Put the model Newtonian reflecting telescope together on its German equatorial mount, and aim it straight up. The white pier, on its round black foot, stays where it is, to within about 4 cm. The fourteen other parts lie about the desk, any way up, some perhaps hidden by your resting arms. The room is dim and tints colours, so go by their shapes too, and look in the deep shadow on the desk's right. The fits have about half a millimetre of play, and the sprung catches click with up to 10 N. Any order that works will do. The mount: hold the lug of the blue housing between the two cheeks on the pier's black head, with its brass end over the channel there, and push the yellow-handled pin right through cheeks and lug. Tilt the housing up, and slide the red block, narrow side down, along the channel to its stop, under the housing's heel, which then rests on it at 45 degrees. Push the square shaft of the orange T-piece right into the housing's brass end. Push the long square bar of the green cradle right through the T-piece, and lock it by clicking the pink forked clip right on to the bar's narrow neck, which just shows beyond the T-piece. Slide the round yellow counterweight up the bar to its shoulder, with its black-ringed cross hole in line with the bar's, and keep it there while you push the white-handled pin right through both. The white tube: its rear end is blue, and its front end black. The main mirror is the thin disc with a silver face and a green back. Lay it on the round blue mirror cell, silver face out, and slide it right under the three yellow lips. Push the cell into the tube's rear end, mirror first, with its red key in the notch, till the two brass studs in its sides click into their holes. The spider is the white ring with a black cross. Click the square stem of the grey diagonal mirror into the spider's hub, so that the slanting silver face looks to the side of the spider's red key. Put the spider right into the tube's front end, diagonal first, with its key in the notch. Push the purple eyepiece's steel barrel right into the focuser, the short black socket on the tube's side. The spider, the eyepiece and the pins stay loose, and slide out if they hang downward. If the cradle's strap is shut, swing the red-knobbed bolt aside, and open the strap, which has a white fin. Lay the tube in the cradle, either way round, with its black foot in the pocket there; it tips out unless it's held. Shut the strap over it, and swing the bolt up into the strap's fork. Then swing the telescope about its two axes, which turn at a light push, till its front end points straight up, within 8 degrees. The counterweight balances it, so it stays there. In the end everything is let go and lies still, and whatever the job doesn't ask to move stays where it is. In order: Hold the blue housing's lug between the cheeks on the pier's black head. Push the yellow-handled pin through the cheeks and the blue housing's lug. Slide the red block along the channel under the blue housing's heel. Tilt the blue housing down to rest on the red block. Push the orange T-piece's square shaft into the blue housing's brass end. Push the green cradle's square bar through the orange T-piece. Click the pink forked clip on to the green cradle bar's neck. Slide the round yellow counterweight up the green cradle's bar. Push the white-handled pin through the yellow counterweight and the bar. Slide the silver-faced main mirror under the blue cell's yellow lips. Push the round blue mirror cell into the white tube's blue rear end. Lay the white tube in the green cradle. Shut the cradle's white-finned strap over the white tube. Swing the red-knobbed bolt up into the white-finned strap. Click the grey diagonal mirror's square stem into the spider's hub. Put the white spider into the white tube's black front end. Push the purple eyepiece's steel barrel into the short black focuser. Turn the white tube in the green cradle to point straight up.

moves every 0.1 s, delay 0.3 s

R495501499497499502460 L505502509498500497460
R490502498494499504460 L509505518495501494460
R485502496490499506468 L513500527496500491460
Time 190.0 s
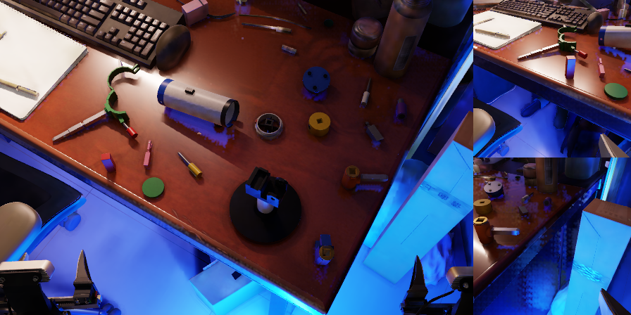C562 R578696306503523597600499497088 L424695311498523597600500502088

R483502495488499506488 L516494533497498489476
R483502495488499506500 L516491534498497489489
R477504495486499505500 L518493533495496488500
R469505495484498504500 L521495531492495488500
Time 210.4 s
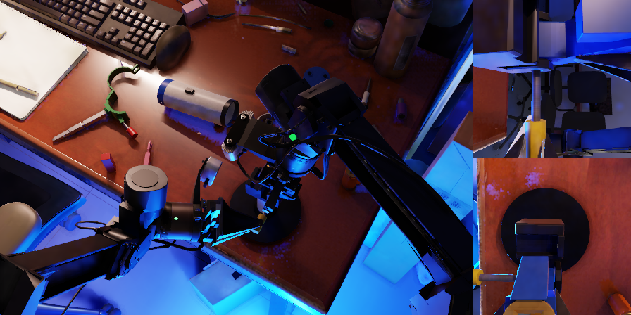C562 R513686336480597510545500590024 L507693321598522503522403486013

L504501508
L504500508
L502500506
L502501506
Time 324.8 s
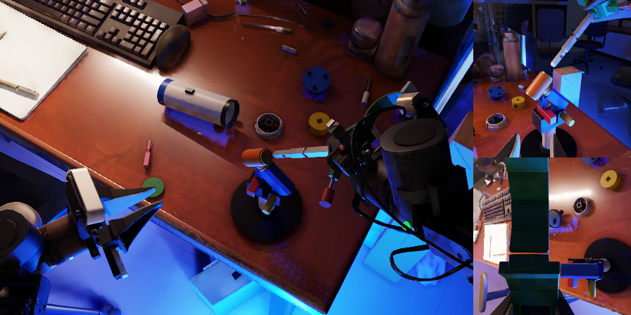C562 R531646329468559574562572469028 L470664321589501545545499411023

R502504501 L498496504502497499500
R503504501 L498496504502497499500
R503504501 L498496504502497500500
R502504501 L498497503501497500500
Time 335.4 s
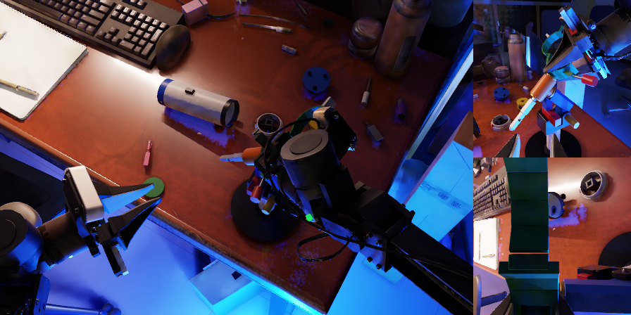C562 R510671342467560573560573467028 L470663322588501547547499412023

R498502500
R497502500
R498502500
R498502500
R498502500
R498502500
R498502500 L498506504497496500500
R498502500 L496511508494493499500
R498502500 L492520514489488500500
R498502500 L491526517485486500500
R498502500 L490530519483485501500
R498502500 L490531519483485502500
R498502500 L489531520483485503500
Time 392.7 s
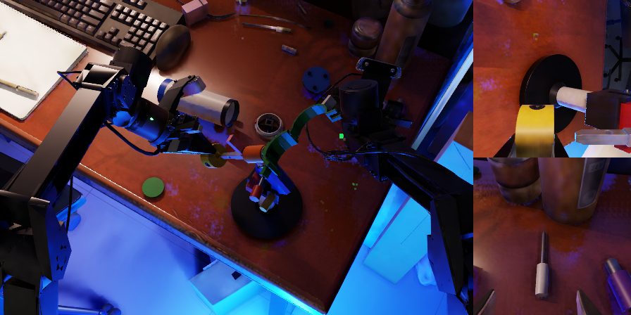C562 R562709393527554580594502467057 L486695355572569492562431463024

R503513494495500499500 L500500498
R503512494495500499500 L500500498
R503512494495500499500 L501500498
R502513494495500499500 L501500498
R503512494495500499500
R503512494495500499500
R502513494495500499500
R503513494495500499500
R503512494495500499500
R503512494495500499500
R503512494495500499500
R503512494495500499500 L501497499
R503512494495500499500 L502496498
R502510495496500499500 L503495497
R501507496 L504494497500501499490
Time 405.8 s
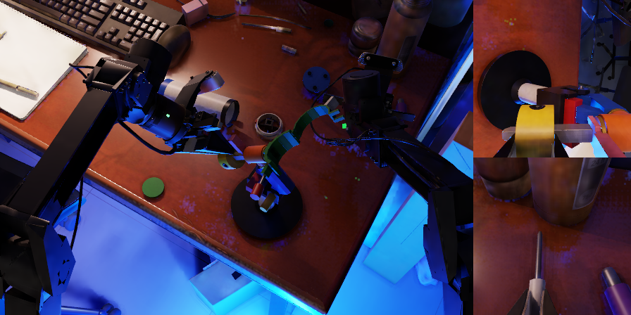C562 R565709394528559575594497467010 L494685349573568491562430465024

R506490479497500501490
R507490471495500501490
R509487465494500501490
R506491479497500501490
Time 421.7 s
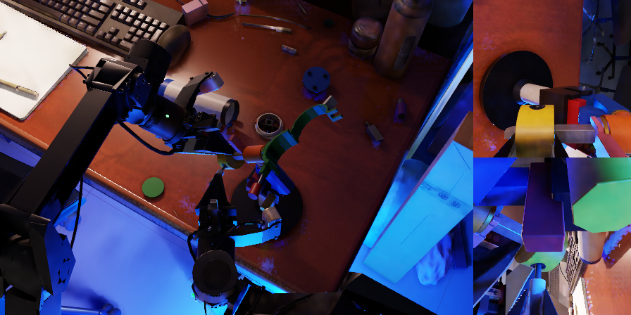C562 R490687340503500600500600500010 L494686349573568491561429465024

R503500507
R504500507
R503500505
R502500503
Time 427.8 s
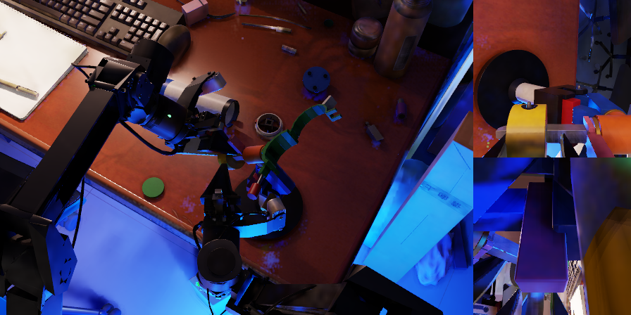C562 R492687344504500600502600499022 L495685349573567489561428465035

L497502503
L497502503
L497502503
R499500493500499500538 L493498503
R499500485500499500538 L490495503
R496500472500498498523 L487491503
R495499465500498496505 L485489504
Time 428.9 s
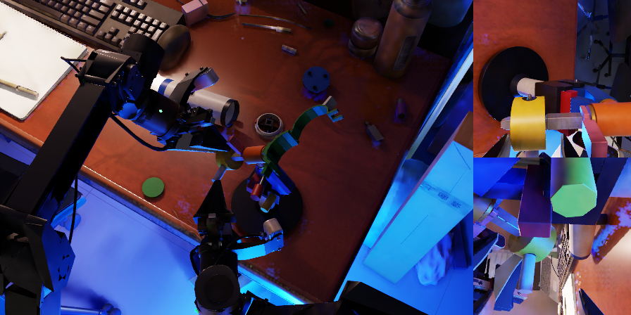C562 R489689332500502600508600498059 L491681349574566488559427465035

R488506483500494485500 L481475483510501501500
R490505488500495488500 L488474482512502500500
R490506492500495487500 L490475483514502500500
R490506494499495486500 L490476482514502500500
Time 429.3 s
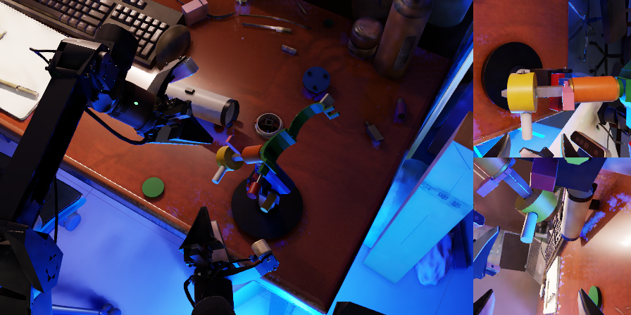C562 R485691324492503600525597500059 L484672345576565491557428461035

R491506496499495486500 L490477483514501500500
R490505497499495486500 L490476483514501500500
R490503500499495487500 L489477483514501501500
R490502500499495487500 L490478484513501501500
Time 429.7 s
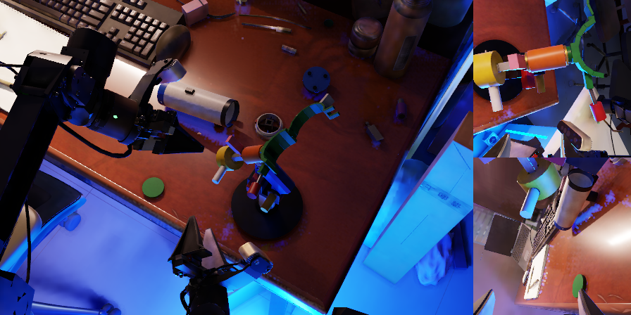C562 R481694322487506599542591500059 L483660336579561497550431448035

R491502501499496487500 L490478484513501500500
R492502503499496486500 L490478483514501500500
R493502504499496487500 L491478484513501501500
R493502505499496487500 L491477483514500501500
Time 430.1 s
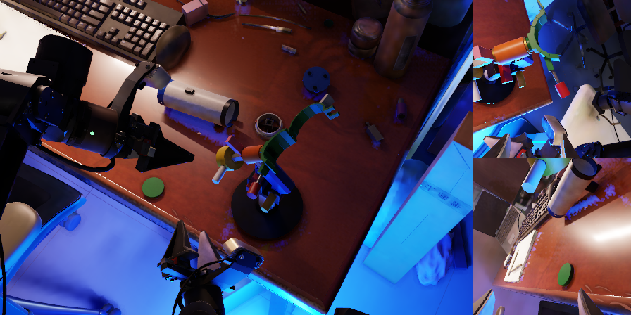C562 R477696322482511598556583501059 L481650328582557502545438436035

R492502505498496487500 L490477482513500501500
R492502505498496488500 L491478484513500501500
R491503506498496485500 L491480485512500501500
R490504508497495483500 L491480484512500501500
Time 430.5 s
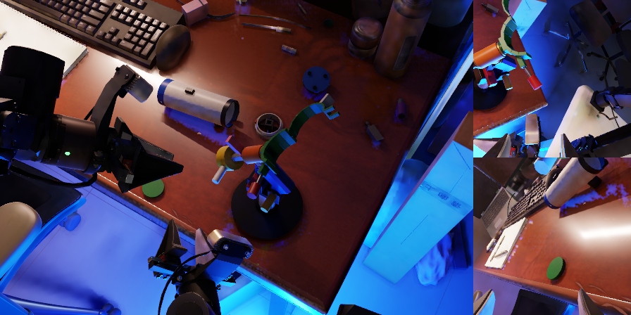C562 R474698324479517596570572502059 L479639319585553509540447425035

R490506510496494481500 L492484488510499502500
R490508511495494480500 L493488492508498502500
R490509511495493479500 L494498500504497503500
R490509510495493479500 L494502504502497503500
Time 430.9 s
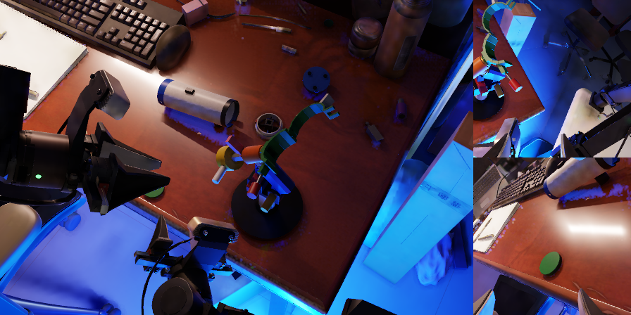C562 R471699327477526594582557505059 L477630311587548513536457417035

R490510511494493480500 L495504506501497503500
R490509511493493481500 L495504506501497503500
R490510512493493481500 L495504507501497504500
R490510511493493481500 L495504507501497504500
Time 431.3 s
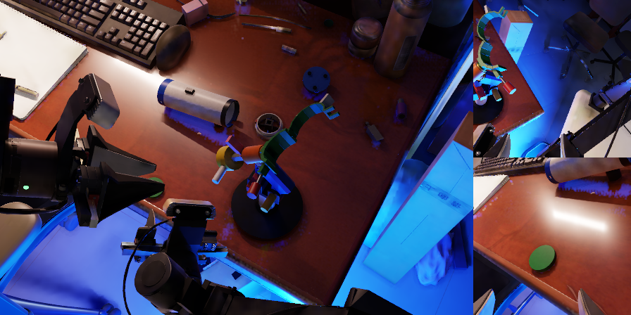C562 R466702332476539589593536509059 L477628309587547513535459416035

R491511512492492481500 L495505507501497504500
R491510512492492482500 L495506507501497503500
R496508508495495487500 L495505507501496503500
R497508505496496491500 L495505507502496503500
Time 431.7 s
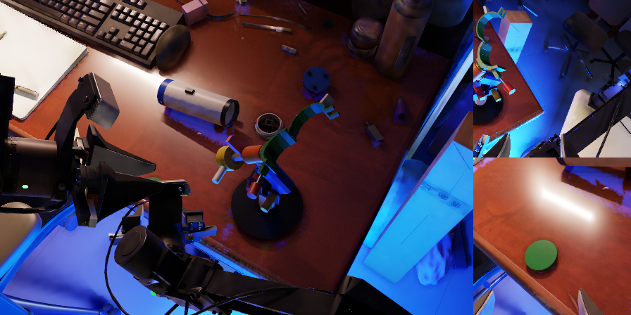C562 R461705337478553582598516516059 L477628309587547513535459416035

R496506507497497493500 L495504507502496504500
R496504508497498494500 L495504507502496504500
R498503506498499495500 L495504508501496504500
R499503504499499497500 L495505508501496504500
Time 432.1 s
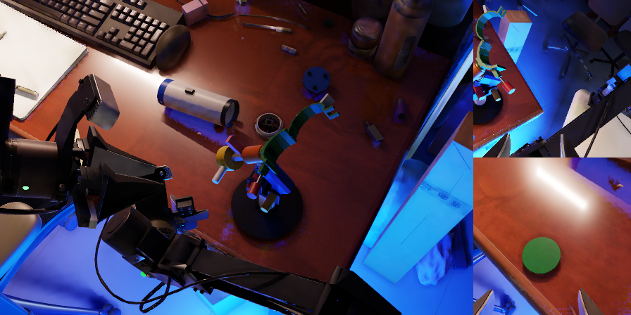C562 R459709341481561577598504521059 L477628309588547513535459416035

R499503505 L495505508501496504500
R499503507 L494505508501496504500
R499502507 L494505508501496504500
R498500506 L495506507501496504500
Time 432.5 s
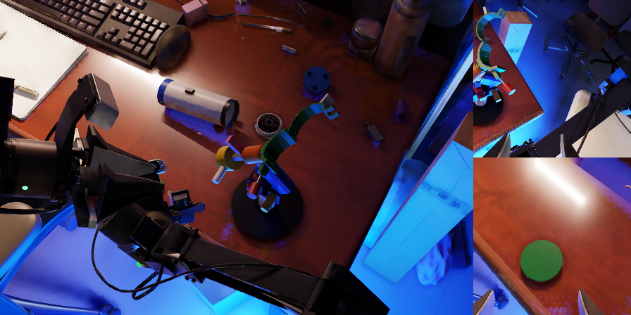C562 R459711343482564575597500523059 L477628309588546513535459416035

R498498503 L495506507501496504500
R499497501 L495505508501496504500
R499497501 L495505508501496504500
R499497501 L495505508501496504500
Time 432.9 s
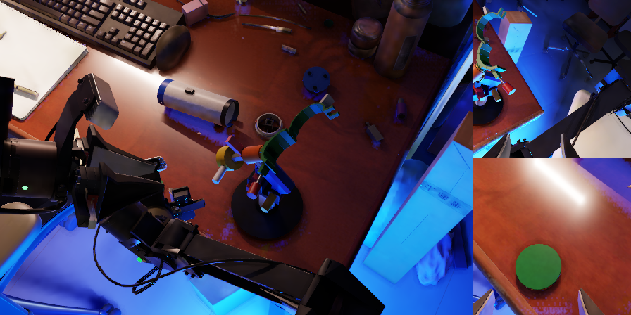C562 R459712344483565574597500523059 L477628309588547513535459416035

R499497501 L494505508501496504500
R499497501 L494505508501496504500
R499497501 L495505507501496504500
R499497501 L495505507501496504500
R499497501 L495505508501496504500
R500498501 L495505508501496504500
L495505508501496504500
L494505508501496504500
L494506508501496504500
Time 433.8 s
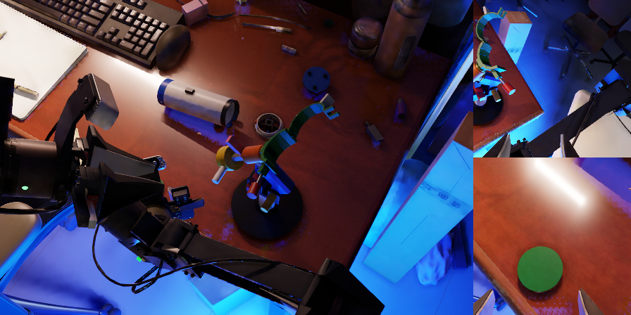C562 R458712345482564575597500523059 L477628309588547513535459416035

L496505506501497503500
L496504506501497503500
L496504506501497503500
L496504506501497503500
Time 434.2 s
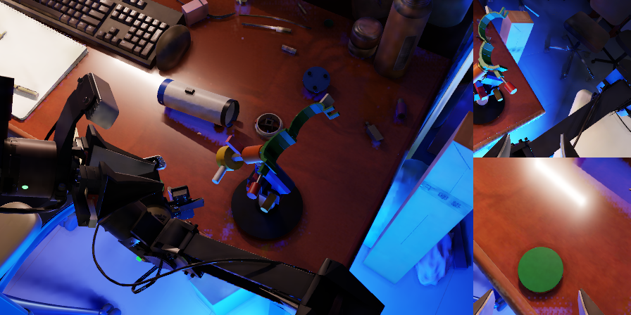C562 R458712345482564575597500523059 L477628310587547514535459416035

L496504506501497503500
L496504506501497503500
L496504506501497503500
L497503504500498502500
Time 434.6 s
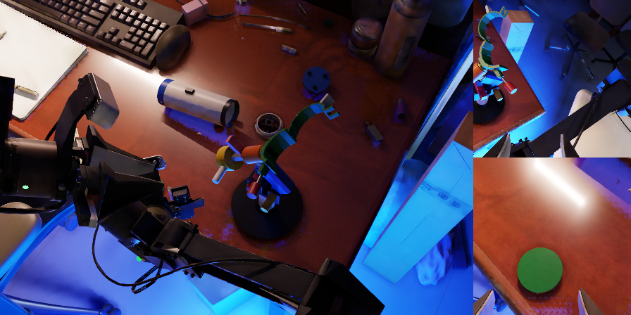C562 R458712345482564575597500523059 L477628310587547514535459416035

L498502502
hold
hold
hold
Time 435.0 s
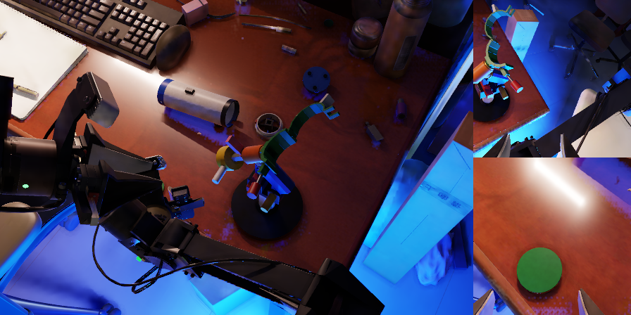C562 R458712345482564575597500523059 L476629311586549516538461416035

R498504503
R497508506500501500500
R497511509500502500500
R498511509
R499507506
R499505506500501501500
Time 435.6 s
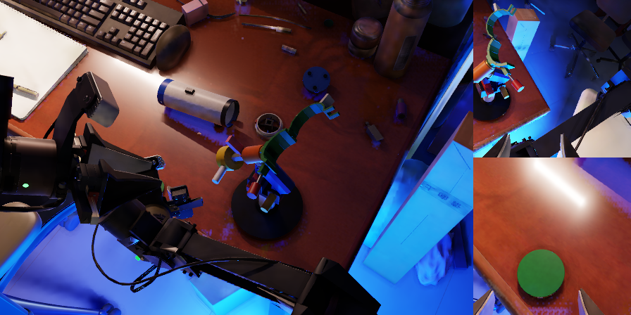C562 R457714346483564575598500522059 L476629311586549516538461416035

R498504507
R498503505
R498504505
R497504505
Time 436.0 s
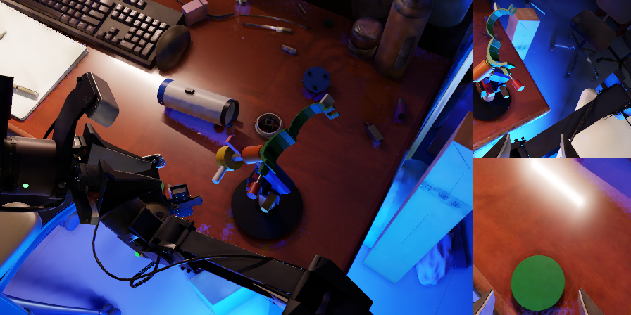C562 R457717349484563576598500521059 L476629311586549516538460416035

R498505505
R498504504
R498502503
R498502502
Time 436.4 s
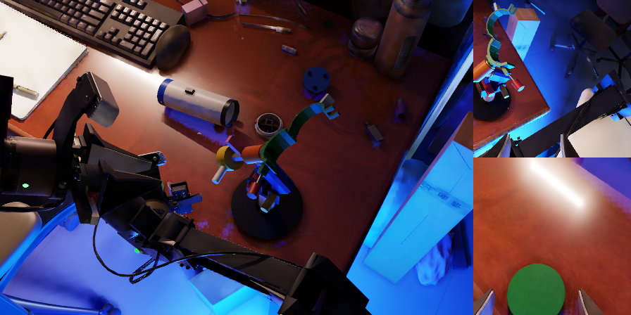C562 R457718351484563576598500520059 L476629311586549516538461416035

R498503502
R497503501
R498502501
R498501500
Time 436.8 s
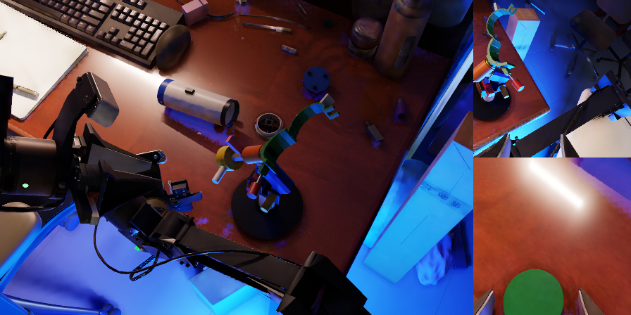C562 R457718351485563576598500520059 L476629311586549516538461416035

R498501500
R498501500
R498501500
R498501500
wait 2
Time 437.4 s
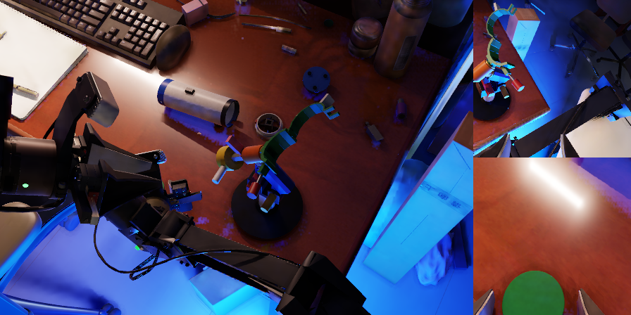C562 R457719352484563576598500520059 L476629311586549516538461416035

hold
hold
R500501500500500500460
R500502500500500499460
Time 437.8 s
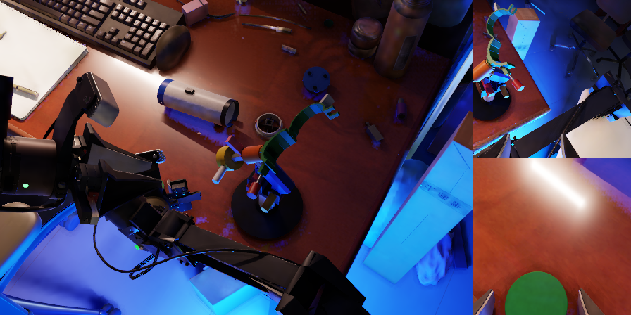C562 R456719352484563576598501521059 L476629311586549516538461416035

R500502500500500500460
R501502499500500500460
R501502499500500500460
R501502499500500499460
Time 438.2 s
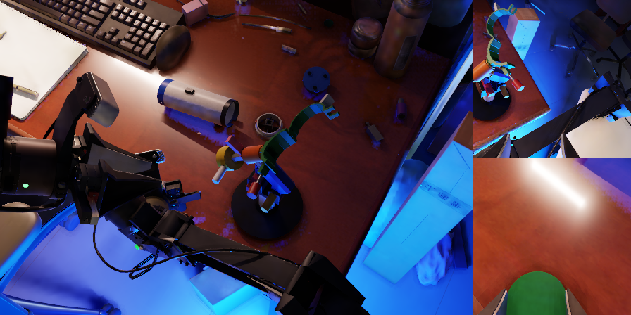C562 R456719352483563576598501521041 L476629311586549516538461416035

R501502498
R501502498
R501502498
R501502498
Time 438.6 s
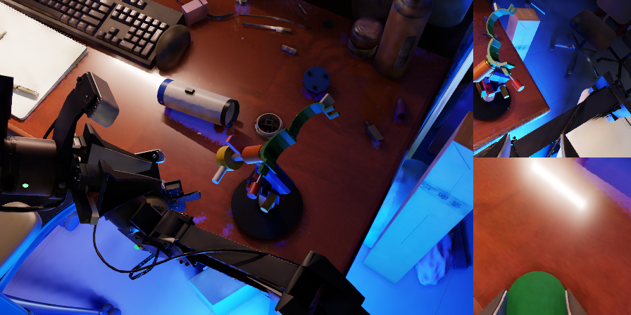C562 R456719352483563576598501521041 L476629311586549516538460416035

R501502498
R501502499
R501502498
R502502498
R501502498
R501496499
R501491499
R500477495499501502490
R499464493499501506490
R495462486499502513490
R493469479498503519490
R492478475496503521490
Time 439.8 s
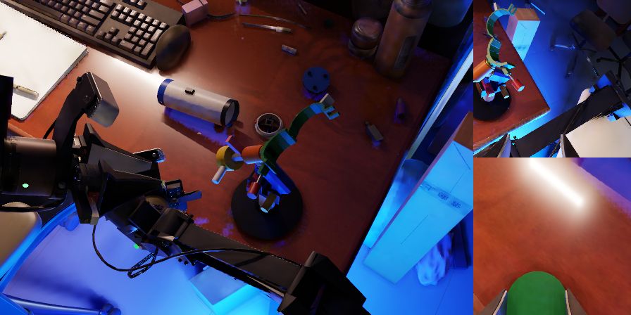C562 R457714351484564575598501520041 L476629311586549516538461416035

R491478475496503523490
R492475478496504524490
R493474478495504524490
R495475479495504524490
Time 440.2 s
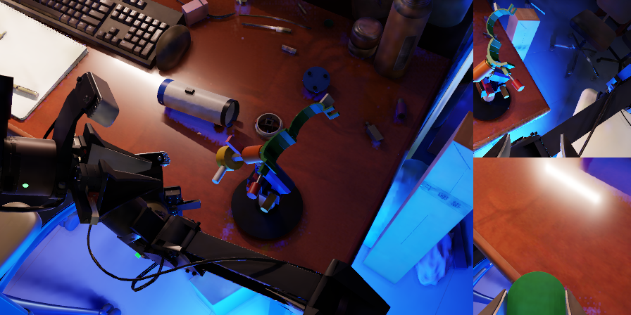C562 R455706342472562573596523517041 L476629311586549516538460416035

R496475480495503524490
R497474482495503524490
R499473483495504524490
R501473484495504524490
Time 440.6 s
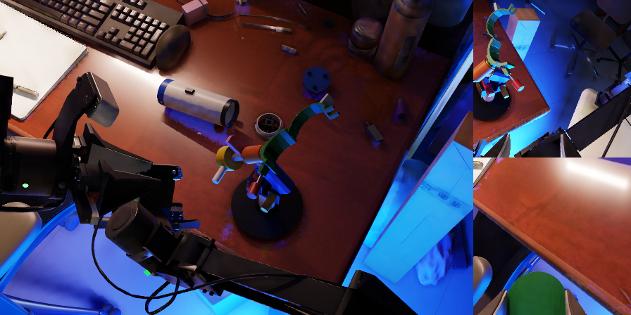C562 R454699334460557572587549510041 L476629311586549516538460416035

R502473484495504524490
R503472486495503524490
R503472486495503524490
R504472487495503524490
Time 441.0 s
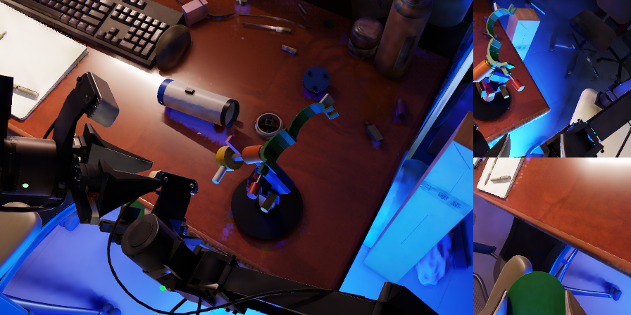C562 R455691328449548571571570503041 L476629311586549516538460416035

R505472486494502524490
R507471487494502524490
R507470487494502523490
R508471488494502523490
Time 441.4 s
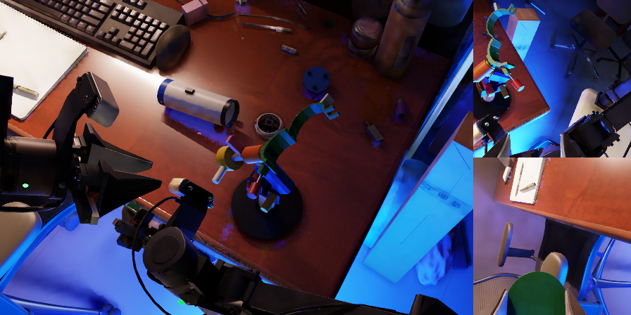C562 R457683323440537571550587496041 L476629311586549516538460416035

R508471488494501523490
R509472489495501523490
R509472489495500522490
R510472490495500522490
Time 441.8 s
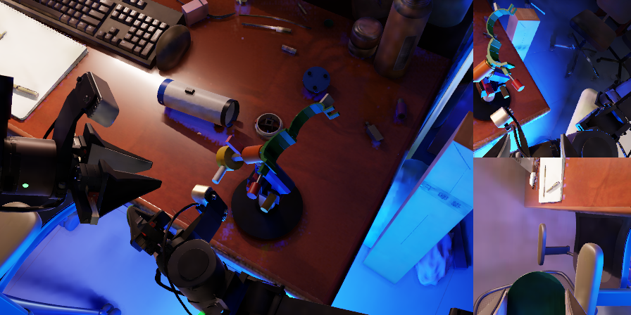C562 R461675318434526571525596489041 L476629311586549516538460416035

R511471491494500523490
R512470492494500523490
R513469493494500523490
R514469495494501523490
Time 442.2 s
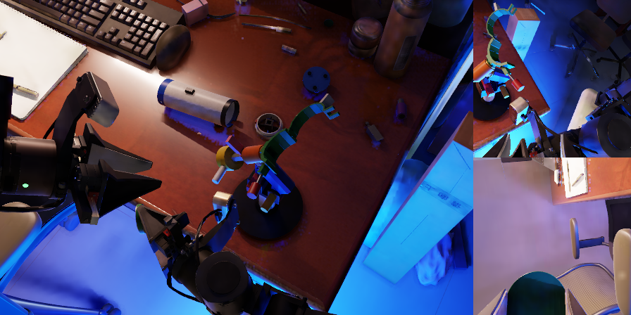C562 R465666315430512571500599483041 L476629311586549516538460416035

R515470496494501523490
R517471498494501523490
R518470500494501523490
R519470502494501523490
